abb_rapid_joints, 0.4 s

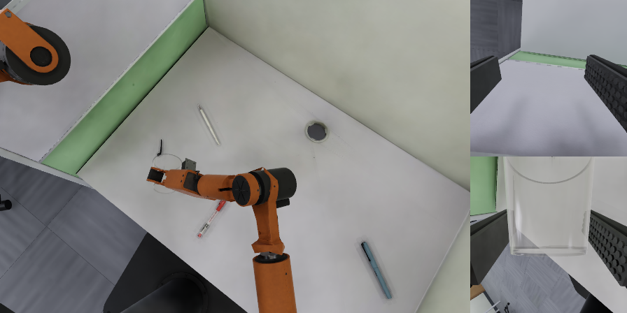R joints 126 -103 -122 -66 43 85 25, 313 149 93, -11 60 -79, 19 -77 -61, 61. L joints -152 -108 63 -117 84 146 -10, 338 478 400, -1 2 -100, 100 1 -1, 72. Camera 278 -67 807, 23 13 -96, 48 -88 0
T_ROB_R: MoveAbsJ [126.0,-102.7,-122.2,-65.7,43.5,85.4,24.9], vmax, fine, tool0;
T_ROB_R: g_MoveTo 60.6;
T_ROB_L: MoveAbsJ [-151.7,-108.3,62.8,-117.3,84.1,146.0,-9.6], vmax, fine, tool0;
T_ROB_L: g_MoveTo 71.9;

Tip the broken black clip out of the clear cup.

T_ROB_R: MoveAbsJ [120.6,-96.9,-133.0,-96.8,16.7,99.9,50.1], vmax, fine, tool0;
T_ROB_R: g_MoveTo 55.4;
